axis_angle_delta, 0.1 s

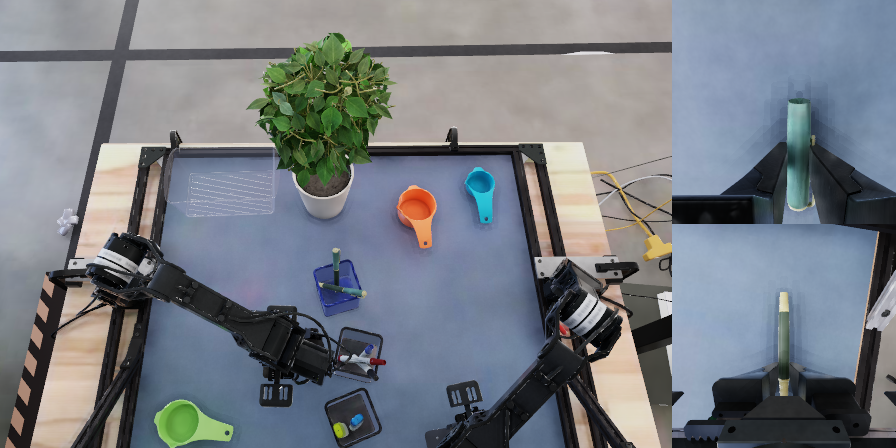R -278 -253 22, 6 -33 -94, -99 -17 0, 11. L -138 130 19, 0 0 -100, -100 3 0, 11. Camera -295 29 1035, 41 -1 -91, -1 -100 1

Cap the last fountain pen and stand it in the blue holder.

right position: 1.5 1.0 2.6; rotation: 0.63 0.78 0.05 5.9; gripper: 0.0
left position: 0.2 -0.7 2.6; rotation: -0.43 0.29 0.85 7.5; gripper: 0.0
